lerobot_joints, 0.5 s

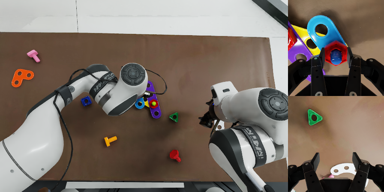R joints 8 -4 6 -129 0 125 -44, 489 -273 132, 0 0 -100, 87 -50 0, 74. L joints -5 38 -40 -91 27 119 142, 577 38 38, -1 1 -100, 19 98 0, 44. Camera 459 14 760, 15 -2 -99, 0 -100 2
{"right_j1.pos": 7.9, "right_j2.pos": -4.3, "right_j3.pos": 6.3, "right_j4.pos": -128.8, "right_j5.pos": 0.2, "right_j6.pos": 124.5, "right_j7.pos": -44.4, "right_grip.pos": 84, "left_j1.pos": -4.6, "left_j2.pos": 37.9, "left_j3.pos": -40.1, "left_j4.pos": -91.1, "left_j5.pos": 26.8, "left_j6.pos": 118.5, "left_j7.pos": 141.8, "left_grip.pos": 50}

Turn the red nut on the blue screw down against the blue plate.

{"right_j1.pos": 7.9, "right_j2.pos": -4.3, "right_j3.pos": 6.3, "right_j4.pos": -128.8, "right_j5.pos": 0.2, "right_j6.pos": 124.5, "right_j7.pos": -44.4, "right_grip.pos": 84, "left_j1.pos": -4.0, "left_j2.pos": 39.8, "left_j3.pos": -41.0, "left_j4.pos": -89.2, "left_j5.pos": 28.7, "left_j6.pos": 118.1, "left_j7.pos": 148.3, "left_grip.pos": 5}
